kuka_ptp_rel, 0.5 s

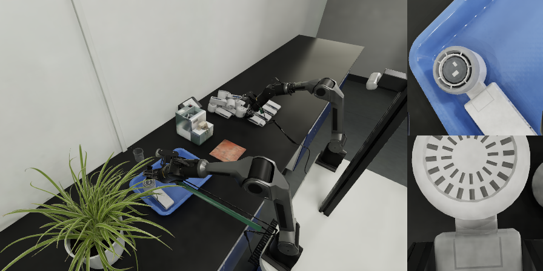R joints 2 115 -81 1 35 1, 476 -276 85, 48 1 -88, 1 -100 -1, 44. L joints 18 114 -86 -26 38 81, 495 395 130, 61 -10 -79, -60 -71 -37, 81. Camera 0 741 842, 48 -60 -64, -78 -62 0

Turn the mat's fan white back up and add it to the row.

R: PTP_REL {A1 0.03, A2 -0.05, A3 0.04, A4 -0.07, A5 0.05, A6 0.00}
R: GRIP(0.0)
L: PTP_REL {A1 2.09, A2 1.12, A3 -1.03, A4 -2.38, A5 0.65, A6 0.22}
L: GRIP(81.4)
